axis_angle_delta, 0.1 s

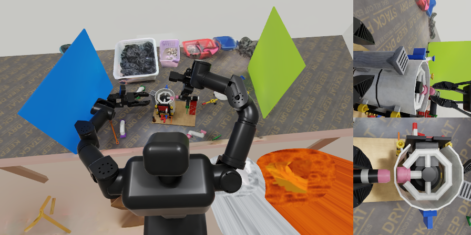R 544 -81 172, 4 27 -96, 99 -14 0, 22. L 595 144 97, 22 -94 -25, -97 -23 1, 50. Camera -167 -34 1178, 49 0 -87, -3 -100 -1

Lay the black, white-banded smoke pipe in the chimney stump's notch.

right position: 0.0 0.0 -0.5; rotation: -0.93 -0.21 0.31 0.4; gripper: 0.0
left position: 0.0 0.0 0.0; gripper: 5.0
